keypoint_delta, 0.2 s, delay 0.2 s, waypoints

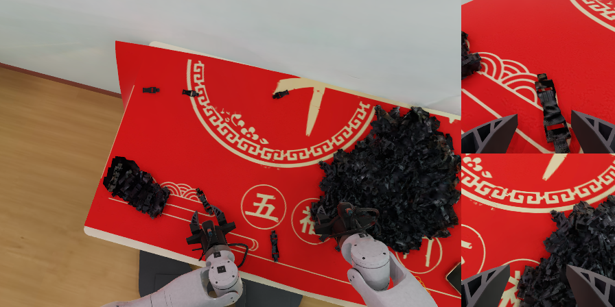R 285 1082 93, -9 81 59, 98 -4 20, 50. L -78 1222 101, -27 59 76, 94 0 33, 56. Camera 1255, 0 97 23, 100 0 0

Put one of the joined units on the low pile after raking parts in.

R451549435505474532497475525 L509527498486490504496490502
